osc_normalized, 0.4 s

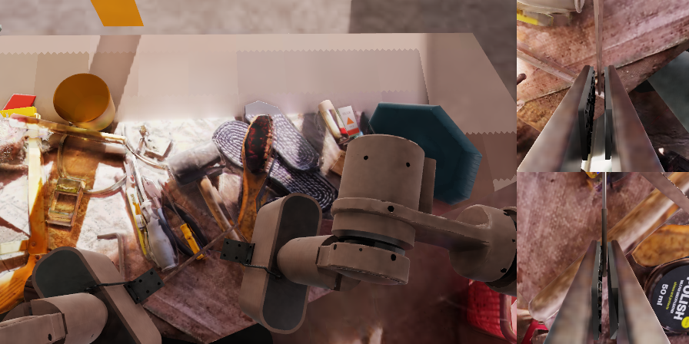R 345 -123 64, 7 24 -97, 96 -27 0, 3. L 292 42 79, 1 0 -100, -82 -57 -1, 5. Camera 322 -100 651, 26 -8 -96, -6 -100 7

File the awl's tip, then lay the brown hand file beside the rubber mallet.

[0.000, 0.000, 0.000, 0.000, 0.000, 0.000, 1.00, 0.031, -0.045, -0.001, 0.000, 0.000, 0.000, 1.00]
